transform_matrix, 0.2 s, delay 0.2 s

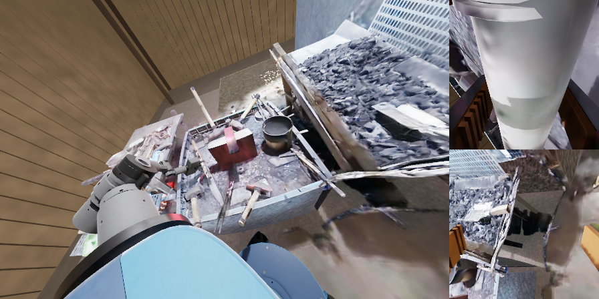R 430 -494 689, 78 2 -62, -40 -75 -53, 68. L 355 787 94, 74 14 -66, -67 28 -69, 34. Base. Head 47 58. Camera 251 40 833, 29 64 -71, 64 -68 -35
right matrix: 0.474 -0.400 0.784 0.430 -0.664 -0.747 0.020 -0.494 0.578 -0.530 -0.620 0.689; gripper: 0.068
left matrix: -0.086 -0.671 0.736 0.355 -0.951 0.275 0.139 0.787 -0.296 -0.688 -0.662 0.094; gripper: 0.034
base: 0.000 0.000 0.000
head: 0.820 1.010

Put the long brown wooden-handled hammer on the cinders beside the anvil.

right matrix: 0.475 -0.400 0.784 0.430 -0.664 -0.748 0.021 -0.494 0.578 -0.530 -0.620 0.689
left matrix: -0.165 -0.744 0.647 0.348 -0.935 0.327 0.138 0.797 -0.314 -0.583 -0.750 0.076; gripper: 0.000
base: 0.000 0.000 -0.001
